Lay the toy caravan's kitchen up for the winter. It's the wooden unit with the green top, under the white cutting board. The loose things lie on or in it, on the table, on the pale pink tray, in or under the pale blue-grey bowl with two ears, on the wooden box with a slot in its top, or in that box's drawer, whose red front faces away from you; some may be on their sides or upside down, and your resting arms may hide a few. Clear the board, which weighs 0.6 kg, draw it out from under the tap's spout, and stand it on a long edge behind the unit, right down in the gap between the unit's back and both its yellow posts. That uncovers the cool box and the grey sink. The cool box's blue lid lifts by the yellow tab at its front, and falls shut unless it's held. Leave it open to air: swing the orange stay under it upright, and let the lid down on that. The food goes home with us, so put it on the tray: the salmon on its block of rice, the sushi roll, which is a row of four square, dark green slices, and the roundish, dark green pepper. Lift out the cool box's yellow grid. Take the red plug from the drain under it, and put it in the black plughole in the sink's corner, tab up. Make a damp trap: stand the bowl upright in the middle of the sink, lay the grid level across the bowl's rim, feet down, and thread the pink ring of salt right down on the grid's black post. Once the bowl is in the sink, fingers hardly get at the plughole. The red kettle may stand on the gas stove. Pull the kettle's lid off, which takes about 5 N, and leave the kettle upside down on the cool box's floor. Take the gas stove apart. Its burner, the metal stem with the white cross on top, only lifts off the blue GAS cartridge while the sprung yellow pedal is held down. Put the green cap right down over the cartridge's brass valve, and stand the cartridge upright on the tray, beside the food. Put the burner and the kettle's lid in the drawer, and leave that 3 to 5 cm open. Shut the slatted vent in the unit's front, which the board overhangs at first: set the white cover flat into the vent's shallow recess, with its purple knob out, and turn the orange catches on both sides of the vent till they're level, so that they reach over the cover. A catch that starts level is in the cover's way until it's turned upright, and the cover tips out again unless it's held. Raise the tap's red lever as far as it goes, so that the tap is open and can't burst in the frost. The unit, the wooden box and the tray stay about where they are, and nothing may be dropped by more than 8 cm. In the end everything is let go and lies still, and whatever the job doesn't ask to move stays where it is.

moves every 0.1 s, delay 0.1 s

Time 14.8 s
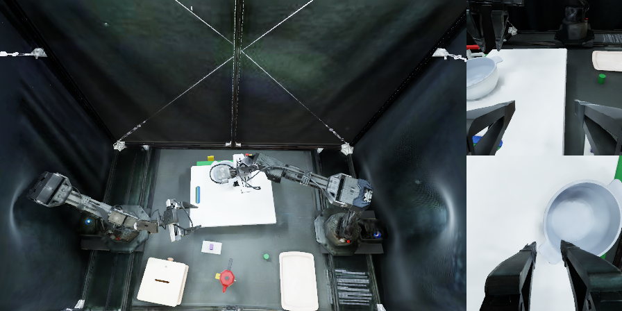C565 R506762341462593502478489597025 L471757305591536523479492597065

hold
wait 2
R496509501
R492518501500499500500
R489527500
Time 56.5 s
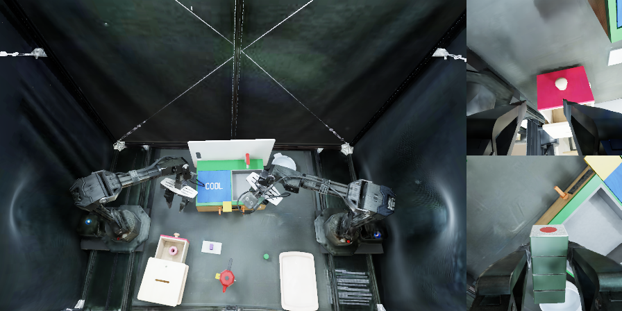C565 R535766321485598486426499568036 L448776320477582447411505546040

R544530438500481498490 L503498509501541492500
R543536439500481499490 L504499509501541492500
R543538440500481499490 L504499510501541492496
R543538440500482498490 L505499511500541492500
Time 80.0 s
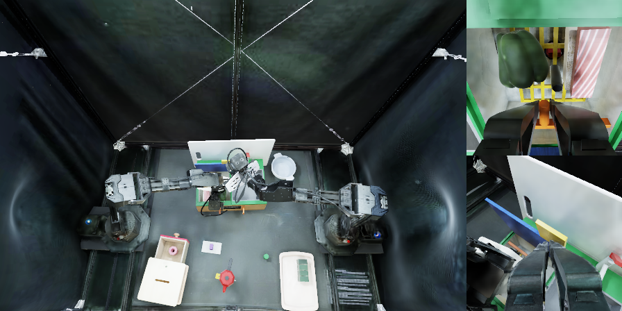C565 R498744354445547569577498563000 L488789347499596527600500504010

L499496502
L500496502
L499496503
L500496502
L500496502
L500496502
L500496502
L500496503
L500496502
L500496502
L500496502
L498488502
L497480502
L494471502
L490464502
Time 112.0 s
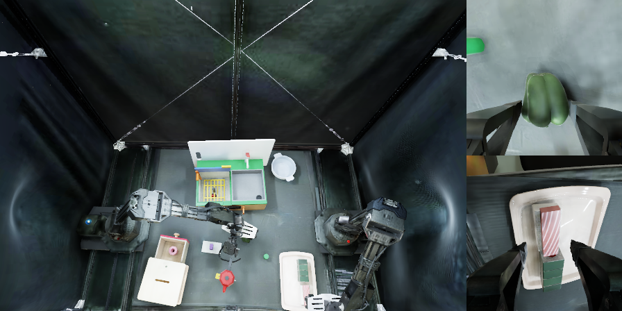C565 R585795233479598505402479502047 L522803295534593489588465469051

L502500500500500500513
L503496500
L503495500
L503495500
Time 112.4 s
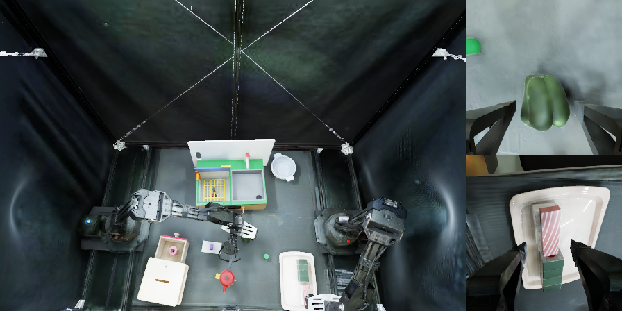C565 R585795233479598504402479502047 L521804295533594489589465469064

L503495500
L503495500
L503495500
L503495500
L503495500
L503495500
L503496500
L503496500
L501497501
L501498500
L501498500
L501498500
L501498501
L501498500
L501498501
L501498500
L501498500
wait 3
L496490502
L493480503
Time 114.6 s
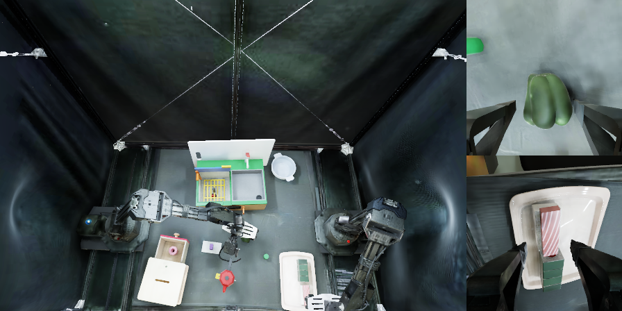C565 R585795233479598504402479502047 L522803295533594489588465469064

L484465509501498501500
L475458515502496503500
L461456530506489508489
L450459543510484513489
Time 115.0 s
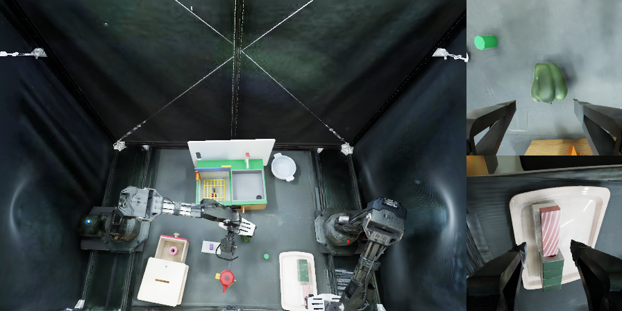C565 R585795233479598504402479502047 L517790297533594492589466470062

L441468551513481516484
L436476555514480518490
L439487552513481517488
L444495548511483515492
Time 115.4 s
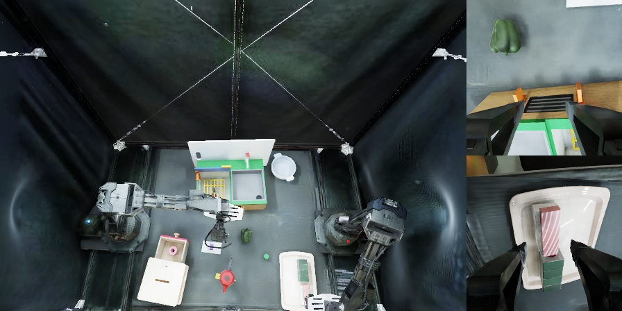C565 R585795233479598504402479502047 L500777312517598511598485488043

L456501537508488512493
L467504527506491509500
L480505515504495506500
L489506507502497504500
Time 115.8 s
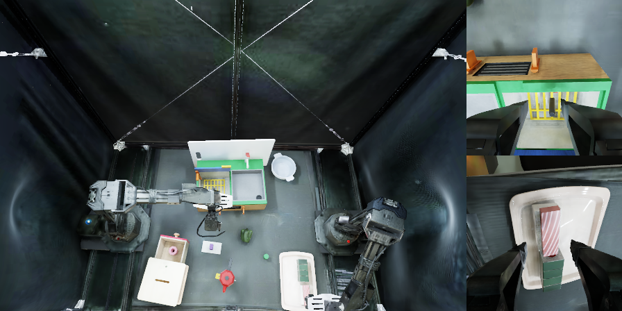C565 R585795233479598504402479502047 L488775323504598521600496501035

L493506503500499503500
L494506502
L494506502
L494507502
L494507502
L495507502
L495506503
L495507502
L495507502
L495506502
L495506502
R493500507501500499500 L495510511
R486499513502500498500 L495514519
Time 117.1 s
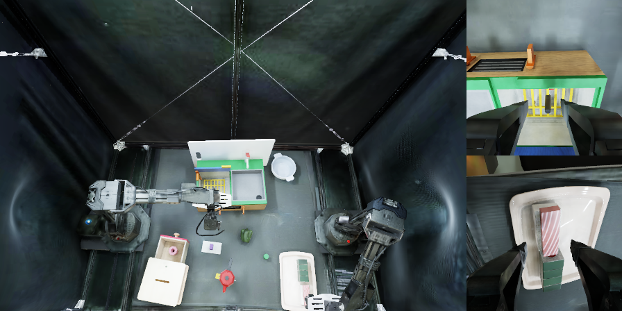C565 R585795233479598504402479501047 L487775324503597522600497502035

R471499528504503497500 L495518531
R462499538506505496500 L494523537500499503500
R453500549507506495506 L494530536500499504500
R448499554507506494506 L493535534500499504500
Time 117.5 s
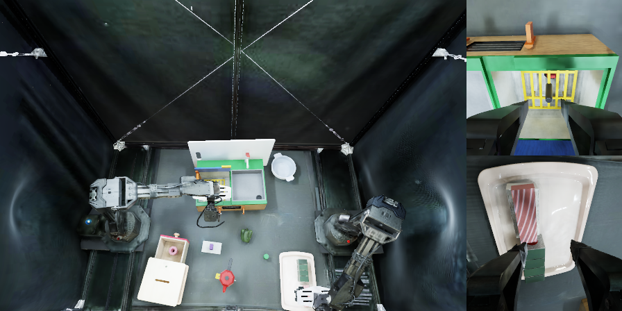C565 R573795244484598511401483501050 L487778335504597522600496503035

R443498556507507494507 L494539522499500504500
R443500557508507493500 L493541514499500504500
R443501557508507493505 L494537507499500504500
R444501557509506493500 L493532505499500504500
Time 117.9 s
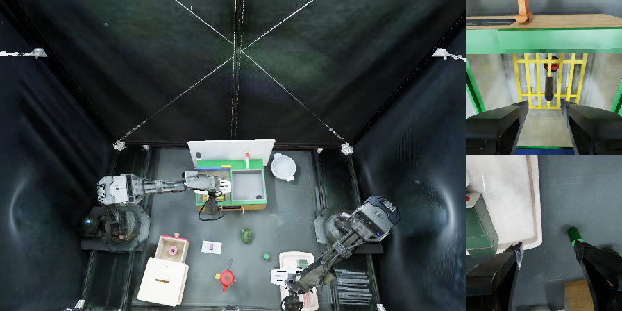C565 R556794261491598519401489505057 L487786341503597523600496503035

R444500557509506493505 L493523504500500503500
R446500557508506493500 L492517502500500503500
R451500552507505494500 L492513501499499504500
R458501547507505495500 L492511501499499504500
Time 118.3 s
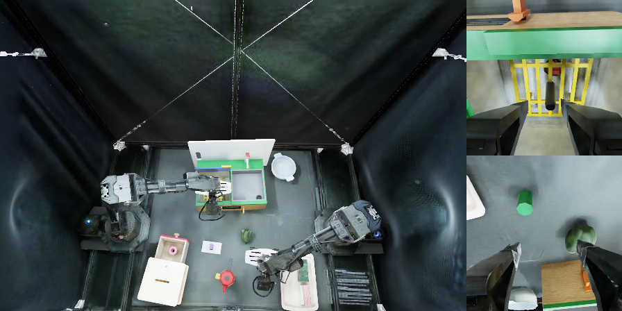C565 R536793280499596528401496510062 L487790342504597523600496502035

R469501534505503496500 L493511501499499503500
R478500525504503497500 L494511502499499503500
R489500514502502498500 L493511502499499503500
R496501508 L493511501499499503500
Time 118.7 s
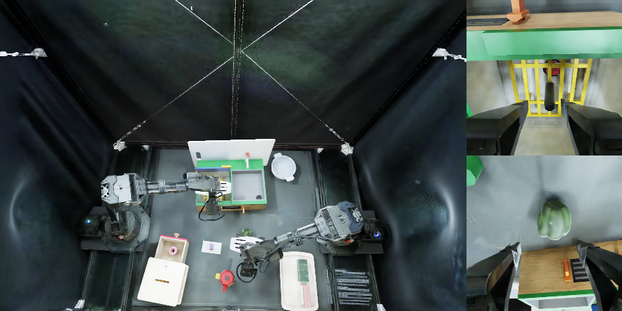C565 R525793290504594534401499513062 L487791342503597523600496502035

R499501504 L493511501499499503500
R499501504 L493511501499499504500
R500501504 L493511501499499504500
R500501504 L494511501499499503500
R500501504 L494510501
R500501504 L494510501
R500501505 L494510502500499503500
R500501504 L494510502500499503500
R500501504 L494510501499499503500
R500500503 L494510501499500503500
L494510501499500503500
